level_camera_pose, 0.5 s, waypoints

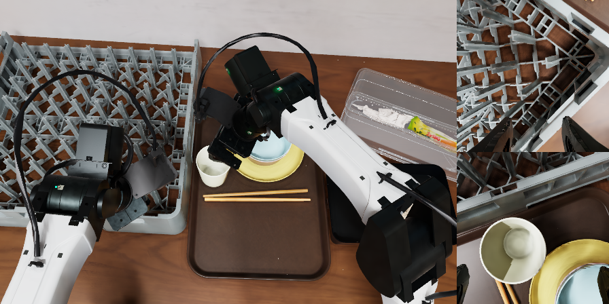R -1 687 382, -42 89 19, 40 -1 92, 90. L -167 670 261, 4 91 41, 54 32 -78, 34. Camera 846, 1 89 46, 100 -1 0
R500672345458589519540499592090 L458667315504591541554532422034

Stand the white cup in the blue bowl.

R495675344455588517537501593091 L458667315504591540554532422034
